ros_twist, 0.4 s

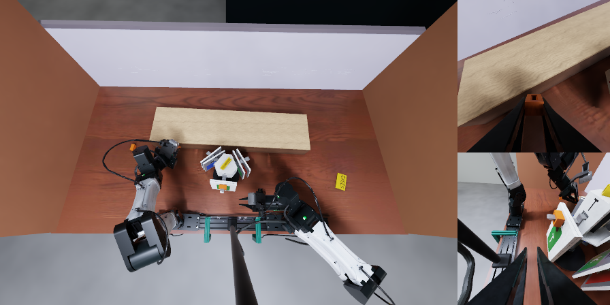R 79 -33 158, 3 93 -37, 100 -1 6, 16. L 321 272 111, 77 -33 -55, -48 -86 -15, 21. Camera 23 32 896, 34 -1 -94, 1 -100 1

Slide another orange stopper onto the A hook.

right_twist: {linear: {x: 0.000, y: 0.000, z: 0.000}, angular: {x: 0.00, y: 0.00, z: 0.00}}
right_gripper: {position: 0.016}
left_twist: {linear: {x: 0.010, y: -0.044, z: 0.038}, angular: {x: 0.25, y: -0.46, z: -0.51}}
left_gripper: {position: 0.007}
